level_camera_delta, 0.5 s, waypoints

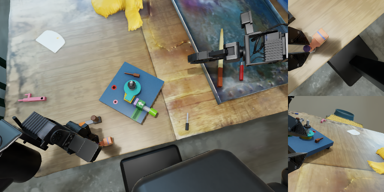R 187 538 329, -87 48 10, 49 82 31, 35. L -195 635 19, 20 97 -11, -45 -1 -89, 15. Camera 709, 0 95 32, 100 0 0

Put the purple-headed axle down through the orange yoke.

R500500500500500500501 L500505500500500500485
